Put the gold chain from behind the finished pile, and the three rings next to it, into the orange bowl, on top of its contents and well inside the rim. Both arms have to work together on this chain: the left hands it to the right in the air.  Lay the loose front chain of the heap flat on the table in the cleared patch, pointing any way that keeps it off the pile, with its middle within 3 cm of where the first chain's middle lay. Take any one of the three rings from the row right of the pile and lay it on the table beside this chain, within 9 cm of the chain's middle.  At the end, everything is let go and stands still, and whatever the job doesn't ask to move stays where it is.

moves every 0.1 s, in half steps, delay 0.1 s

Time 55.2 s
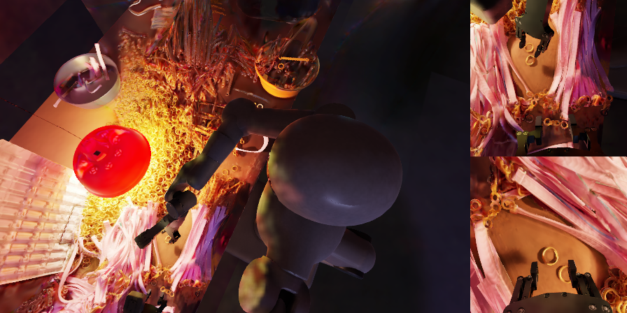C570 R434742255462585463432501573040e506669342 L438712210513582556598499479035e499623157

R494508490
R494508487e502514485
R494510487e503516486
R499506491
hold
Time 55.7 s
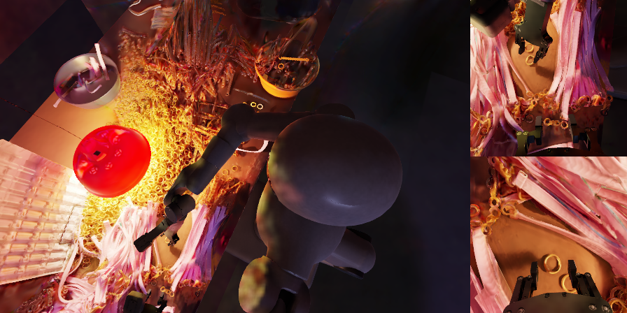C570 R433745252462585463432501573040e506671339 L438712210513582556598499479035e499623157

hold
hold
R496508498499500503500
R495520496
R498526497
R498526497
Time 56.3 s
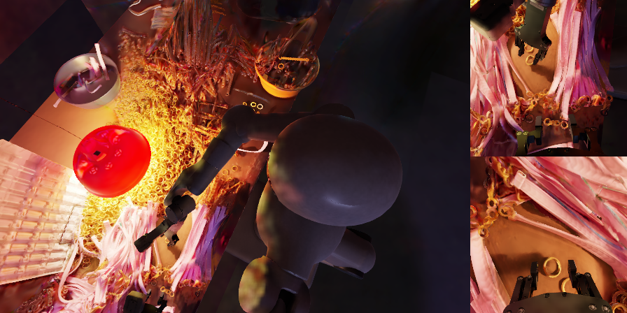C570 R432747252461584463432500573040e506672338 L438712210513582556598499479035e499623157

R499522498
R502518499e507520493
R502514499e509518495
R502510496
R499504498500502500472
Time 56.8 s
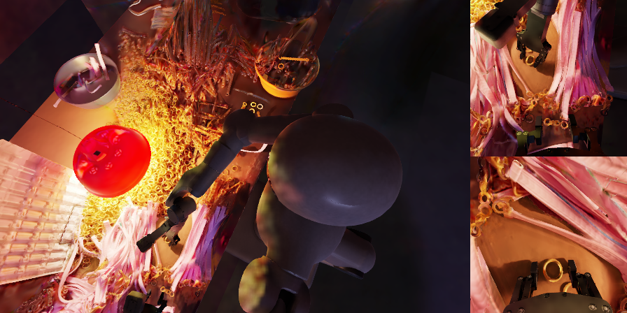C570 R432752252461584463432500573040e507675336 L438712210513582556598499479035e499623157

R500502500500502500472
R502502499500500500482
R502502499500500500485
R502500499500500500485
R502500499500500500485
R502490499
R502478499
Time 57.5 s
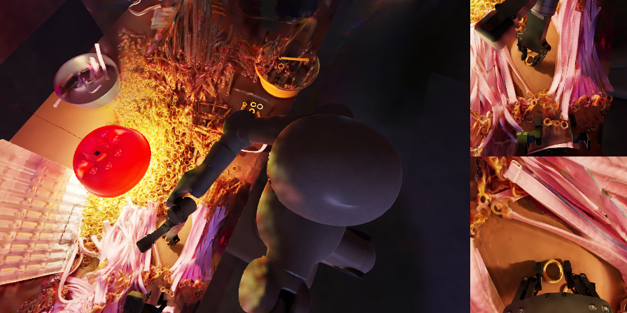C570 R432751251460584463432500574029e507674336 L438712210513582556598499479035e499623157

R497456502
R493442504
R493460504
R495484503
R496496505
